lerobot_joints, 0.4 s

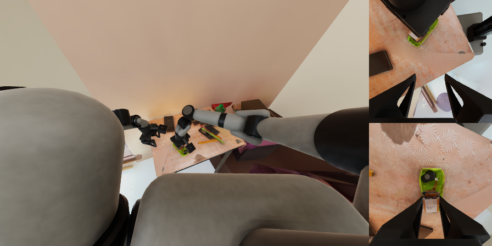R joints -46 4 -66 -73 -74 -67 -57, 412 74 31, 0 0 -100, -63 77 0, 34. L joints -46 74 -66 -114 5 11 -54, 401 210 96, -4 -34 -94, -99 13 0, 62. Torso joints 479. Base. Camera 62 58 599, 70 -1 -72, 0 -100 2
{"right_j1.pos": -46.0, "right_j2.pos": 4.4, "right_j3.pos": -66.1, "right_j4.pos": -73.1, "right_j5.pos": -74.0, "right_j6.pos": -67.4, "right_j7.pos": -56.6, "right_grip.pos": 38, "left_j1.pos": -46.5, "left_j2.pos": 74.1, "left_j3.pos": -66.0, "left_j4.pos": -113.9, "left_j5.pos": 5.3, "left_j6.pos": 11.2, "left_j7.pos": -53.6, "left_grip.pos": 69, "t1.pos": 479.2, "forward.pos": 0.0, "left.pos": 0.0, "turn_left.pos": 0.0}

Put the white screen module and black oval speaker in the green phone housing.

{"right_j1.pos": -44.9, "right_j2.pos": 3.6, "right_j3.pos": -65.8, "right_j4.pos": -71.8, "right_j5.pos": -76.2, "right_j6.pos": -67.7, "right_j7.pos": -55.3, "right_grip.pos": 30, "left_j1.pos": -46.5, "left_j2.pos": 74.1, "left_j3.pos": -66.0, "left_j4.pos": -113.9, "left_j5.pos": 5.3, "left_j6.pos": 11.2, "left_j7.pos": -53.6, "left_grip.pos": 69, "t1.pos": 479.2, "forward.pos": 0.0, "left.pos": 0.0, "turn_left.pos": 0.0}
